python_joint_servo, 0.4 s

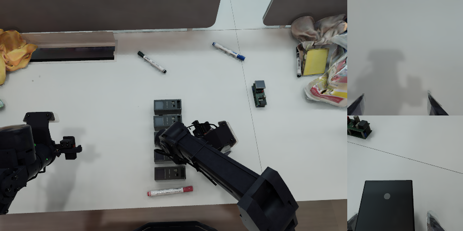R joints 44 128 97 -86 50 127, 340 -166 70, 29 -77 -57, -93 -36 0, 63. L joints 0 72 56 -37 0 1, 338 304 142, 57 -1 -82, 0 -100 1, 60. Camera 158 -3 756, 38 -2 -93, -3 -100 1
right.servo_j([0.768, 2.230, 1.689, -1.500, 0.880, 2.208])
right.gripper.move(0.063)
left.servo_j([0.008, 1.253, 0.981, -0.643, -0.004, 0.009])
left.gripper.move(0.060)

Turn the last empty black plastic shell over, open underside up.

right.servo_j([0.771, 2.237, 1.698, -1.508, 0.883, 2.211])
right.gripper.move(0.023)
left.gripper.move(0.061)
